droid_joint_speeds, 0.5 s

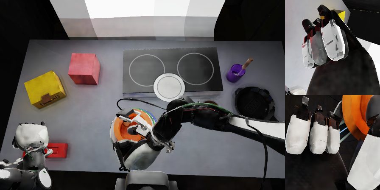R joints -10 -76 49 50 -66 151, 260 68 184, 29 15 -95, 89 -41 21, 37, tips 44 103 67, 46 40 73, 26 75 5, 39 74 -10, 51 73 -28. L joints 84 -36 25 105 76 -65, 242 412 96, -8 26 -96, 96 26 -1, 75, tips 14 -123 79, 16 -22 82, 18 -73 13, 35 -73 3, 51 -72 -7. Camera 150 -8 870, 36 4 -93, 2 -100 -4

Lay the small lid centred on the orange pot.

[0.24, 0.01, -0.06, 0.03, -0.09, 0.20, 0.56, 0.000, 0.000, 0.000, 0.000, 0.000, 0.000, 0.000, 0.000, 0.000, 0.000, 0.000, 0.000, 0.000, 0.000, 0.000, 0.00, 0.00, 0.00, 0.00, 0.00, 0.00, 0.15, 0.000, 0.000, 0.000, 0.000, 0.000, 0.000, 0.000, 0.000, 0.000, 0.000, 0.000, 0.000, 0.000, 0.000, 0.000]
